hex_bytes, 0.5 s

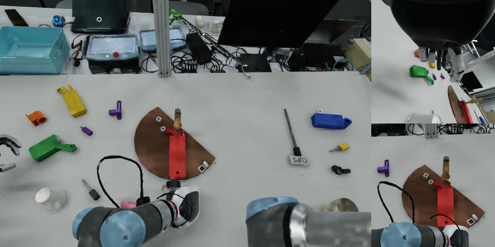R -2 761 168, -40 63 66, 86 51 4, 51, tips -29 103 195, -29 169 195, -52 159 185, -19 106 114, -62 116 85. L -521 644 241, 97 7 24, 25 -23 -94, 61, tips -66 -93 182, -64 -171 185, -84 -159 173, -37 -102 119, -79 -117 77. Camera 844, 4 86 50, 100 -5 0

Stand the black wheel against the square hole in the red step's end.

81287D8187CB84E816FD78008008008008008008008008008008008008008008008008008008008008006E5800800800800800800800800800800800800800800800
